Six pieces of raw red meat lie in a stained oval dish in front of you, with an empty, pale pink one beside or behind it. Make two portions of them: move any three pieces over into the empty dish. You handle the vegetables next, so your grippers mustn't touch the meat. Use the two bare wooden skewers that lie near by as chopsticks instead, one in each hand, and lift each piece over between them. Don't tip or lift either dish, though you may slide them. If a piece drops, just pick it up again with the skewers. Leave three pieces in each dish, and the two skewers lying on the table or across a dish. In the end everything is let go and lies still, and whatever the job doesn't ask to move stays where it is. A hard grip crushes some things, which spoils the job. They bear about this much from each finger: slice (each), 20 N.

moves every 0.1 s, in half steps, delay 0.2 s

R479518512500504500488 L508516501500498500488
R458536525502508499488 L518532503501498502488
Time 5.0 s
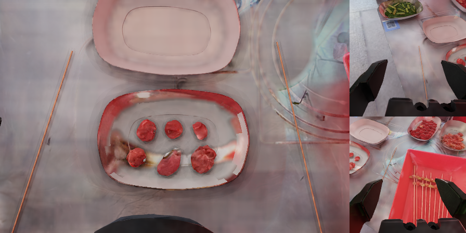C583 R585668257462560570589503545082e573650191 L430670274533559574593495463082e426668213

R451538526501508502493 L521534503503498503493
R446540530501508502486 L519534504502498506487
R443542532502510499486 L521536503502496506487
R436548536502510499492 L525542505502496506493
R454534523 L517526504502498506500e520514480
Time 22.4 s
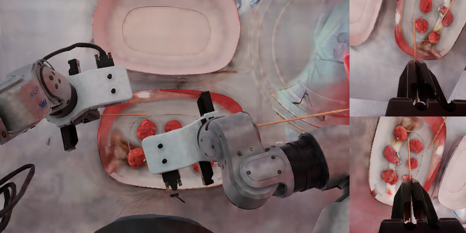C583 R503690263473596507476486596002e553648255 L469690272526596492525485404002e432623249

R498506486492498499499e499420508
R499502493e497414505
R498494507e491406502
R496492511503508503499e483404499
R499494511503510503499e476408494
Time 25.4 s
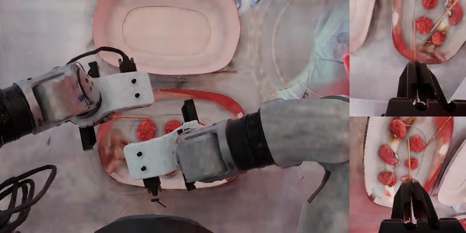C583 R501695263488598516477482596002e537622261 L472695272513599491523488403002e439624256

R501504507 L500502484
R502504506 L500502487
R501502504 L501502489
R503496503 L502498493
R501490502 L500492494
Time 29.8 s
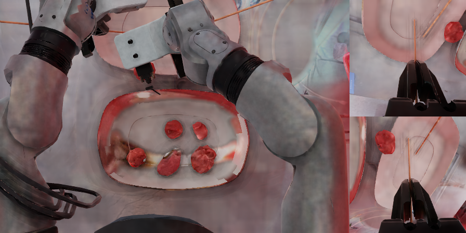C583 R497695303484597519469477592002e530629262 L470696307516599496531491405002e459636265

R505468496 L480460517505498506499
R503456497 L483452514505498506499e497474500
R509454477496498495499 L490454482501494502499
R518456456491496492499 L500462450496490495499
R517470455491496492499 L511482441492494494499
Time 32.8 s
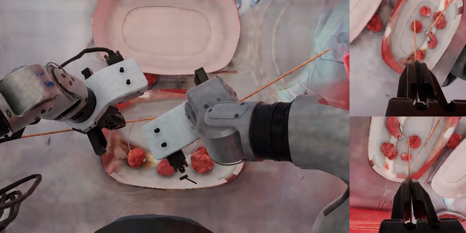C583 R510686269502600501458500591002e541612257 L479692269539591487544469416002e433627252

R504504499
R503504497
R502504499
hold
hold
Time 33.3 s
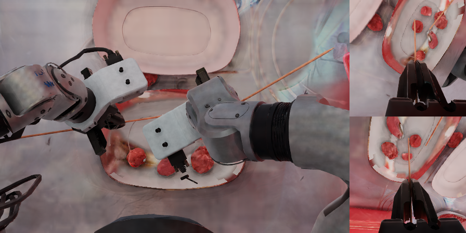C583 R511686269502600500459501591002e541612257 L479692269539591487545470416002e433627252

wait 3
R507494505503508503499 L488494510503502503499
R512488511508516506499 L473488520504504505499
R517486517513526512499 L454482536506506508499
R514484517516528516499 L442482543508508509499
R512488521517530517499 L438486547509508511499
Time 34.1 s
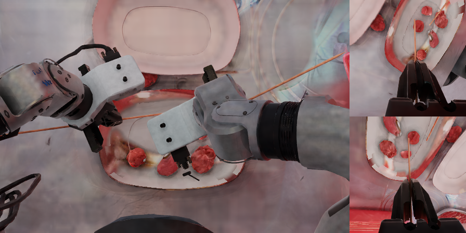C583 R513685271500600502465498594002e544612256 L477690271538592488543470415002e433627252

R512496521519530516499 L436490549510508512499
R509504524519532516499 L438492550510510512499
R509506524517530514499 L439494549509508511499
R503502516512520511499 L457496536508506509499
R502502514511516509499 L465496530506506508499
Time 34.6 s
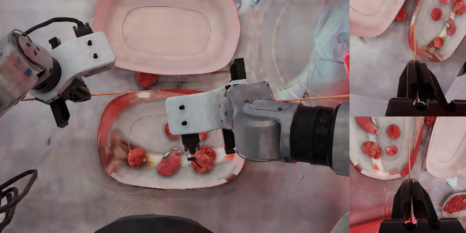C583 R516685276492598517491483598002e551613254 L465688280532594490539477411002e432625250

R499504514511514509499 L469496526505506506499
R500506513511514509499 L469494526505506506499
R499504511509512508499 L472494523505504506499
R496500508506508508499 L480496517504502505499
R495500507505506506499 L484496516505502503499
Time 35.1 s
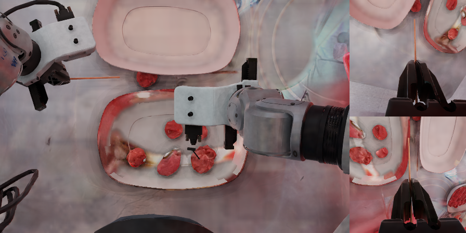C583 R518687278489596525505475597002e554616254 L458688286527596492536482409002e432625251

R494500508505506506499 L485496513
R495500507505506506499 L485498513503502503499
R495500507505506506499 L483498511
R495500507505506506499 L485500510501502504499
R495500507505506506499 L485500510
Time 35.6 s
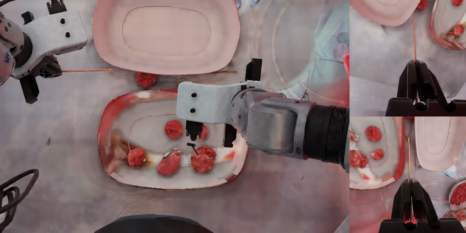C583 R518688280488595529511473596002e555617254 L455687288526596494535484408002e432625251

R495498507504504505499 L488500507
R494496505 L491500505
R493496504 L494500502
R493496501 L496500501
R494496502 L496500501
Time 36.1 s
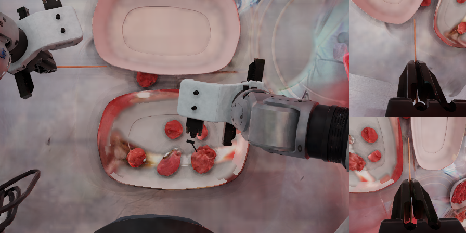C583 R519689280487594531515471595002e555618254 L453687290525597494535485407002e433626251

R496496501 L496500501
R496498501
hold
hold
hold
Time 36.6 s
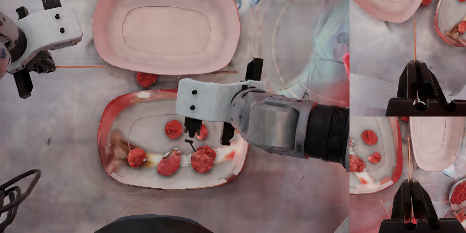C583 R518688281486594531515471594002e555618254 L453687290525597494535485407002e433626251

hold
R484514506
R469530510
R462538517
R467534523
R473526520
R483518520
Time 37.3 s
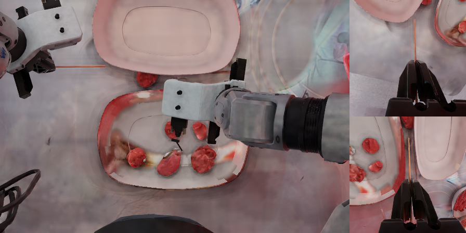C583 R513693281486594530514472595002e551621257 L453687290525597494535485407002e433626251

R485510513
R484506509
R479502502
R475500498
R473498496
